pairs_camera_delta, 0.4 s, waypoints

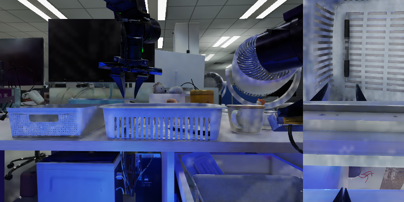R 209 89 152, -2 99 -15, 100 1 -2, 0. L -62 -19 481, -10 92 37, 99 12 -4, 29. Camera 103, 0 -100 -2

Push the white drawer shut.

R: position x=+1 y=+34 z=+0 rotation rx=-0.1 ry=+0.5 rz=-0.3 | L: position x=+1 y=-2 z=+0 rotation rx=+0.2 ry=+0.0 rz=-0.5 grip=+1
